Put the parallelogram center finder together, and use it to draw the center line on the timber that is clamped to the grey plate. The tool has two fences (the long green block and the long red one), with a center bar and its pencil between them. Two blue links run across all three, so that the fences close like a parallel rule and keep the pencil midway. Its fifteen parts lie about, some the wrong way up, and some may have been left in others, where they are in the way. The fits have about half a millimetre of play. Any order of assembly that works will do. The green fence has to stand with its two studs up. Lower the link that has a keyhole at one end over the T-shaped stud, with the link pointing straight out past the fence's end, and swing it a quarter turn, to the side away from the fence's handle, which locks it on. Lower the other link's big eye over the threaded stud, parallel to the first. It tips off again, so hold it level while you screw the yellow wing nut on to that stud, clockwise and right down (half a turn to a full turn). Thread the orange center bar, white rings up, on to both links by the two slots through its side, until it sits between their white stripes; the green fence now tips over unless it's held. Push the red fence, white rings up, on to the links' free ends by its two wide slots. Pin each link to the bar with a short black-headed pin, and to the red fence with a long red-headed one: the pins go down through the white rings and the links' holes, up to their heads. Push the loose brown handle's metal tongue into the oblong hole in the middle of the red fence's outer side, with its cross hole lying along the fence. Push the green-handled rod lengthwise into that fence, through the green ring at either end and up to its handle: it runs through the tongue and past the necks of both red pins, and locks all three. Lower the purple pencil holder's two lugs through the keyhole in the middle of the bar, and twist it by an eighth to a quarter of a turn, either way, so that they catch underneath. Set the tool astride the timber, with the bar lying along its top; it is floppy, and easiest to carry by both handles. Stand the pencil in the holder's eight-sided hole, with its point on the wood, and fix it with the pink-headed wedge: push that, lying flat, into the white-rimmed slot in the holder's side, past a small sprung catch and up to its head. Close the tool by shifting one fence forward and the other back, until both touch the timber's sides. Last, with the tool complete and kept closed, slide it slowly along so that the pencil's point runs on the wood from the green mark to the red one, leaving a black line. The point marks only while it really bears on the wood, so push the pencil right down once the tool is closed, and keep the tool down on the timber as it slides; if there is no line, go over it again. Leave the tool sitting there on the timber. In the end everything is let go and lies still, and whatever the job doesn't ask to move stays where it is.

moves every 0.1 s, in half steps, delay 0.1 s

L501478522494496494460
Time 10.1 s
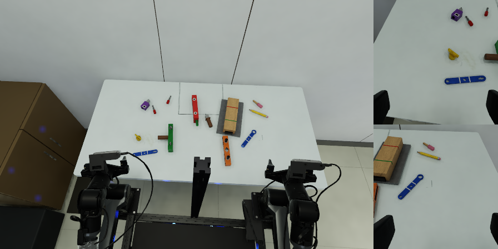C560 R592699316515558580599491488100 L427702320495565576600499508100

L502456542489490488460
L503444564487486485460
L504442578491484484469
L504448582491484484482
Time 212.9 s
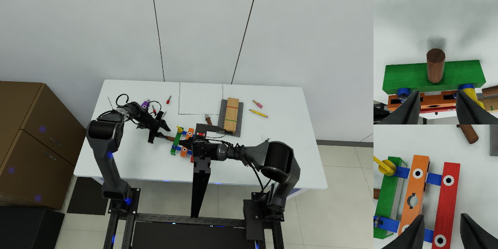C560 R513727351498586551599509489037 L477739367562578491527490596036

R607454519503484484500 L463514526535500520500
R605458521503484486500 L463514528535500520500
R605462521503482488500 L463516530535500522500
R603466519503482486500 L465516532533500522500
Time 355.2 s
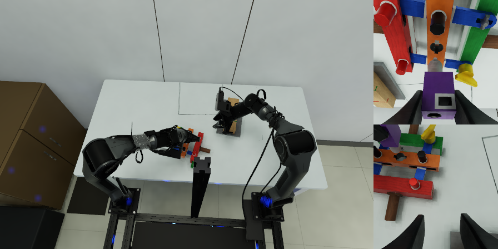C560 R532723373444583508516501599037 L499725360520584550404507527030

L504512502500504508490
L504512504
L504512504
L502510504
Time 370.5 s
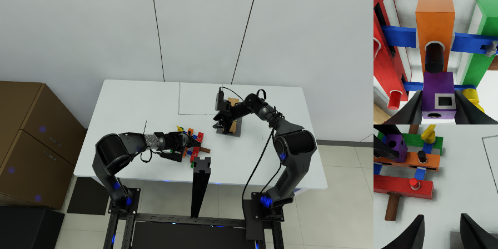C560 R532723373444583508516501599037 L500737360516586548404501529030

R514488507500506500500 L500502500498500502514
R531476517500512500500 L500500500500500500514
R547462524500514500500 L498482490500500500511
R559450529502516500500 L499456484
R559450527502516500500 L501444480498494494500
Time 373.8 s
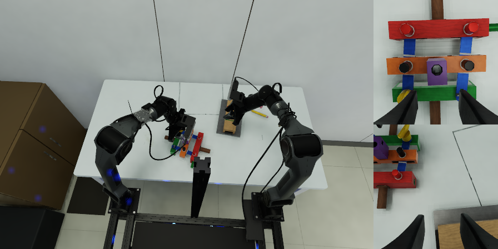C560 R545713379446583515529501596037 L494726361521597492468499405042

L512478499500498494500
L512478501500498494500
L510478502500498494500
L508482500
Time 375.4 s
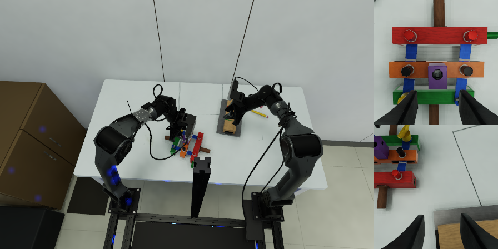C560 R545713379446583515529501596037 L495725361524597492470499405042

L512544493500500502500
L510540494
L510538496
L510534496
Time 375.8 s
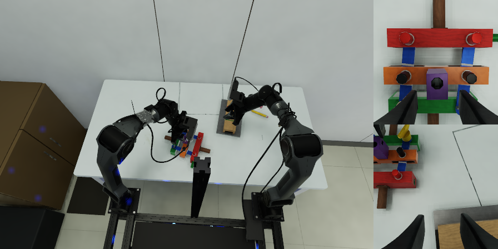C560 R545713379446583515529501596037 L497730360524597492470499405042

L508532496
L508530496
L508530496
L508530494
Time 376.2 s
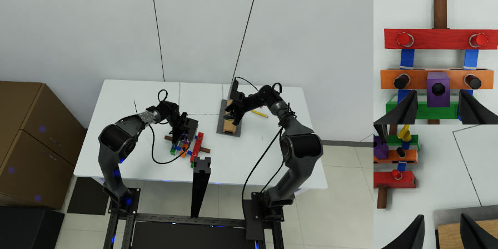C560 R545713379446583515529501596037 L498733360524597492471499404042

L508528494
L506522494
L504518496
L502516496
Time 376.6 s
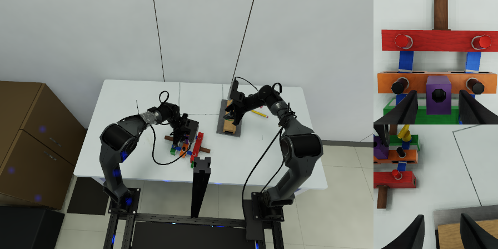C560 R545713379446583515529501596037 L498735360524597492471499404042

L502514496
L502514496
L502516496500500500494
L502512496500500500494
L502508498
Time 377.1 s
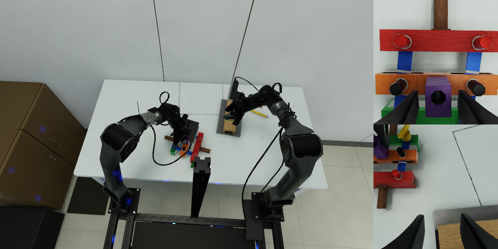C560 R545713379446583515529501596037 L498736359524597492471499404038

hold
hold
hold
L500500498500500500463
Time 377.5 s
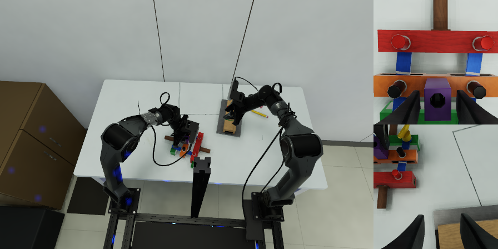C560 R545713379446583515529501596037 L498737359524597492471499404037

L500500498500500500463
L500500500500500500477
L500500500500500500477
L500498500500500500477
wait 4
L500502498498486500490
L498504498498470500490
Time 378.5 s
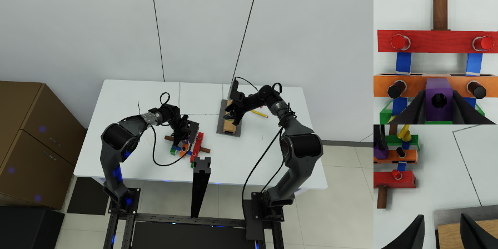C560 R545713379446583515529501596037 L498737359524597492471499404024

L498504498498456500490
L498504496498452500490
L498504496498452502490
L498504496500452502490
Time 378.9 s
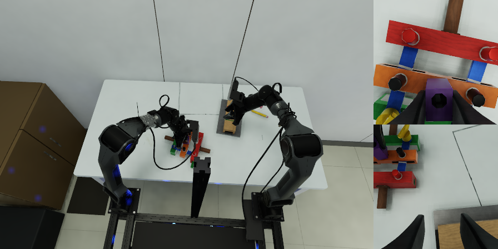C560 R545713379446583515529501596037 L499737359526597497493499400024

L498504498500452502490
L498504498500452502490
L496504496498452502490
L496502496500452500490
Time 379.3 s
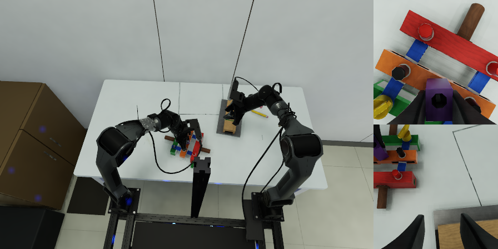C560 R545713379446583515529501596037 L499737358525597504520499402024

L496502496500452500490
L498504496500454502490
L498504496498454502490
L498504496498452502490
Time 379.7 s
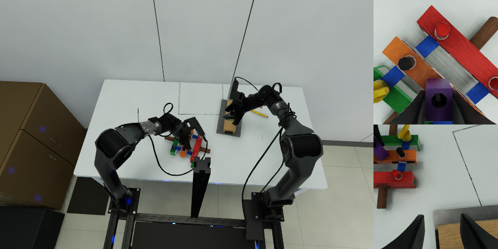C560 R545713379446583515529501596037 L499737358523597511545499411024

L498504496498452500490
L498504496500452500490
L498504496500452502490
L498504496500452502490
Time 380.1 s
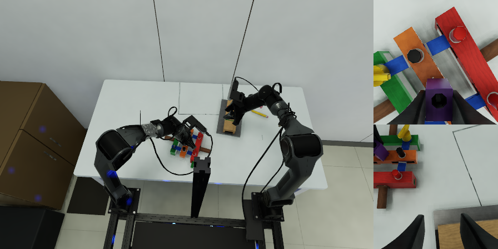C560 R545713379446583515529501596037 L499737358519597516568499426024

L498504496498452502490
L498504496498454502490
L498504496498454502490
L498502496498452502490
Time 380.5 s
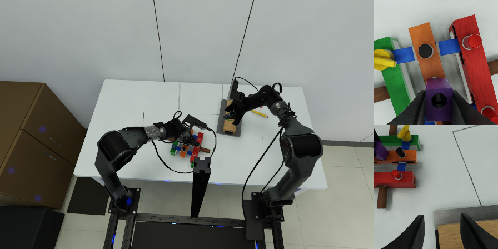C560 R545713379446583515529501596037 L499737357515597521585499447024

L498502496498468504490
L498502498498482504490
L498502498500494504490
hold
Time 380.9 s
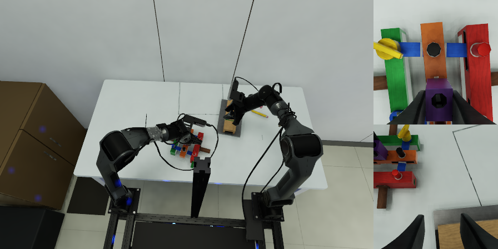C560 R545713379446583515529501596037 L499737357511597523592498462024

hold
L498502498
hold
hold
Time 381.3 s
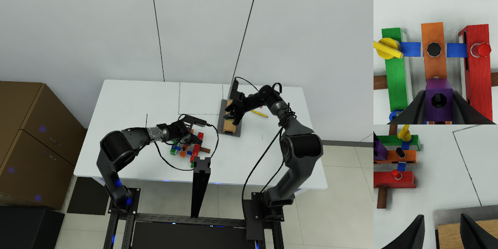C560 R545713379446583515529501596037 L499737357511597524593499463024

hold
hold
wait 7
L500500500500500500514
L500500500500500500514
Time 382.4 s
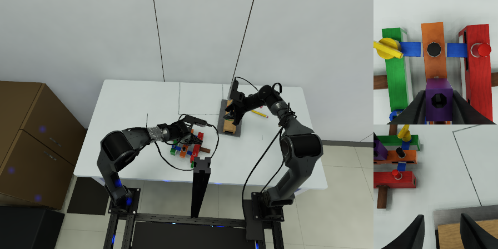C560 R545713379446583515529501596037 L499737357510597524593500463024

L500482496500500500511
L500458498
L500440498502496492500
L504426498499492488500
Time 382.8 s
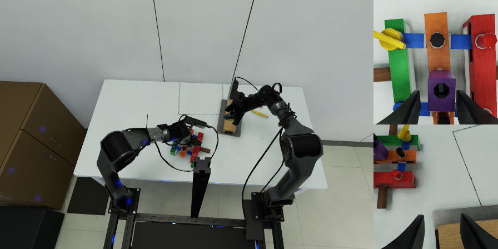C560 R545713379446583515529501596037 L497736355506597522593502463036

R491512488497500488500 L500426500493482482500
R483524477493500474500 L496432504489474481500
R470540461490500468500 L490444510487470479500
R462552454492500468500 L489454513487470479500
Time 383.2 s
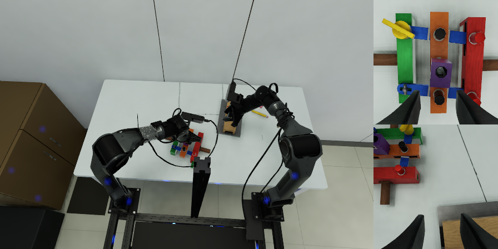C560 R543715377452587512529502596037 L496727353509598517596495473036

R468550459495502474500 L491462514491474480500
R468554455495502476500 L491468514491474482500
R466556454495502478500 L491470518491472480500
R468554455497502480500 L491472518491474480500
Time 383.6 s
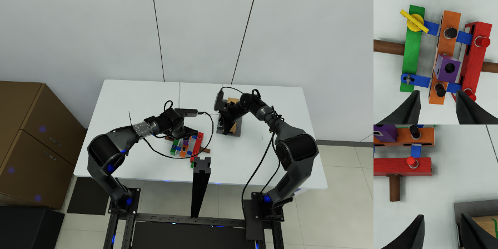C560 R537723369466594508529502596037 L494724353514599510599488488036

R464556454497500480500 L489476521493472480500
R464562452495500478500 L489478521491472480500
R466560454495502480500 L489480521493474482500
R466562452493502478500 L485484519491472482500
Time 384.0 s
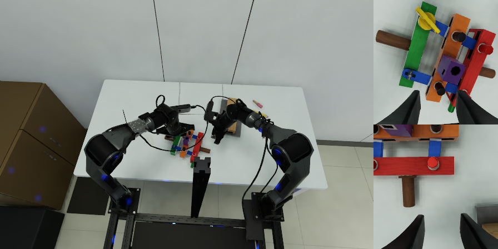C560 R531730361476597506529501596037 L491722355520598505598480504036

R466564450493500474500 L483488521491470482500
R472556457493500476500 L483490517491474484500
R476548463493500472500 L481498517489470483500
R478540469492500468500 L477502519487468481500
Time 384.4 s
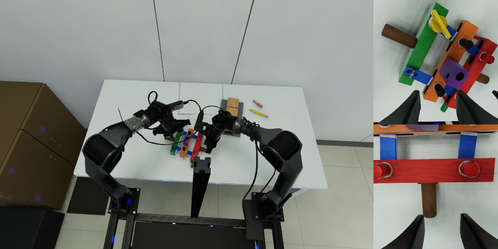C560 R525739353489599502530501595037 L489722356526597501595475520036

R487528479495500476500 L473506523487464479500
R497518486495500484500 L473510527487462479500
R502510494498498492500 L475516529487462479500
R500508498 L475520531489462479500
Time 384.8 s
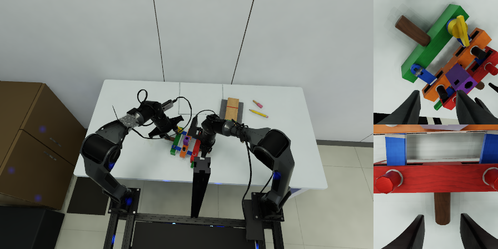C560 R523742350500600499530501595037 L484725357534594495586471542036

R502508498 L475526531489460479500
R502508498 L476530533489460479500
R502506498 L476534533489460481500
R500504498 L474536533487460481500
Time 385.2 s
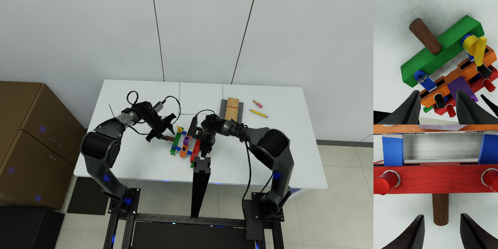C560 R523742350501600499530500595037 L480730359545589493572469562036

L474538533487460483500
L473538531489462483500
L481526527495472488500
L483522527498476490500
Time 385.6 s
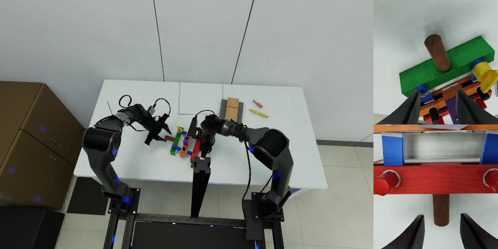C560 R523743350502600499529500596037 L477737362554584493555471578036

L485520525498478492500
L483520523498478492500
L483518521500478494500
L487512521502484496500
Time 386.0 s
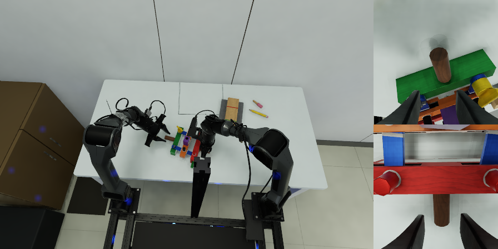C560 R523743350502600499529500596037 L476740363559580495545473585036

L487510521502484496500
L487512519500482494500
L485516519498478494500
L485516519496478494500
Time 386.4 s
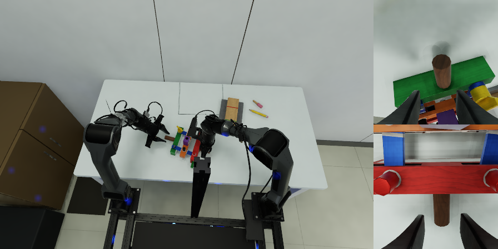C560 R523743350502600499529500596037 L475742363563578496537474589036

L487512519500484496500
L489506517504490500500
L491502514506492502500
L489500515506494502500
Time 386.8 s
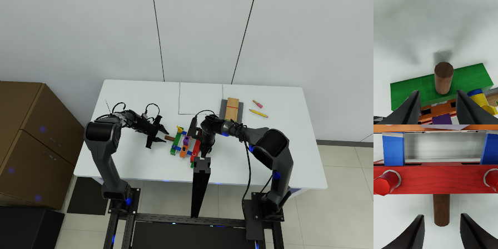C560 R523743350502600499529500596037 L475744364565576497531477592036

L489500515506494502500
L489500515506496502500
L493500512506496502500
L494498508
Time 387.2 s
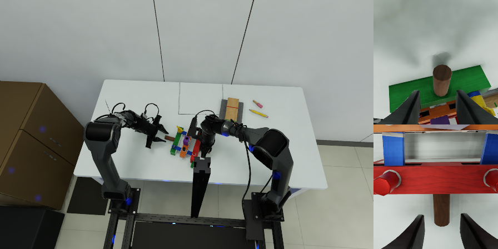C560 R523743350502600499529500596037 L474744365565576499530476592036

L498498504
hold
hold
hold
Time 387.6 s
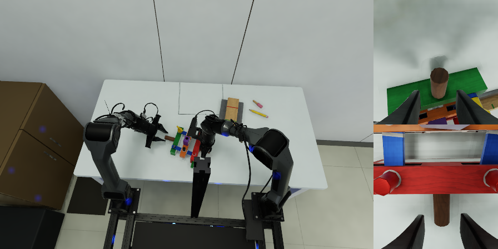C560 R523743350502600499529500596037 L474744366564577501529474592036

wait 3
R502516500500502500500 L510510502
R504526502502502502500 L518518503
R506528502 L520520501
R506530502 L520522497
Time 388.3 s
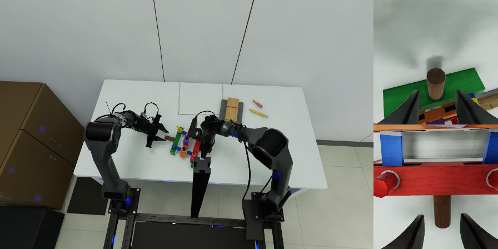C560 R523745350502600499530500595037 L475745367564576502528473592036

R504528502 L518520497
R502524502 L516520495498502498500
R502522502 L514520495
R504522502 L514520495
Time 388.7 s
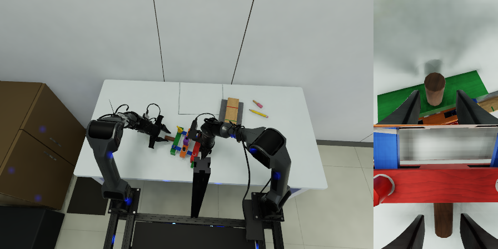C560 R523748350502600500530500596037 L477747367565576503528473592036

R504520502 L512516495
R504518500 L512516495
R504518500 L512516495
R504514500500502500495 L510514496498502502496
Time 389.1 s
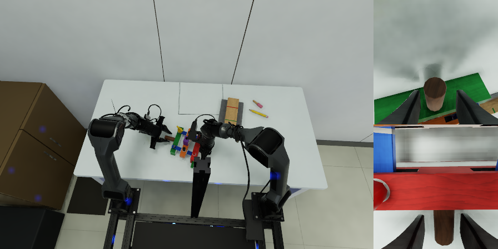C560 R523751350501600500530500596037 L478749367565576503528473592036

R504510502500502500495 L508510496
R504506502 L506508496
R504506502 L504506496
R504504502 L504506496
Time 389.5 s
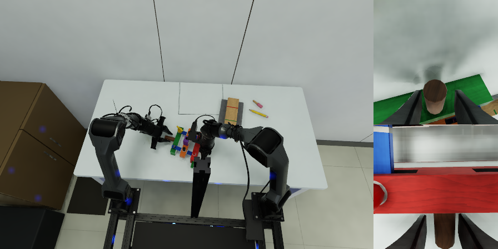C560 R523751350502600499530500595033 L479750367565576503528473592033

R504504502 L504506496
R504504502502502500468 L504506496498502500467
R504504500502502500468 L502504498498500500467
R502502500500502500481 L500500500500500500480
R502502500500500500481 L500500500500500500480
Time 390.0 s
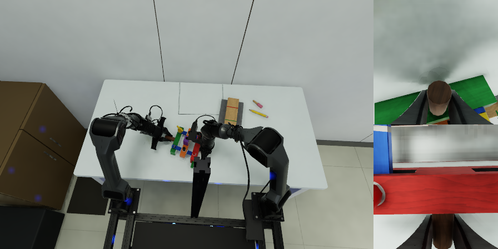C560 R523752350501600500530500595020 L479750366565576502529473592020

R502502500500500500481 L500500500500500500480
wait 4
R500484500 L500484500
R498470498 L500468500
R500444498 L500444500
R498420498 L502420502
R506400506 L513400511
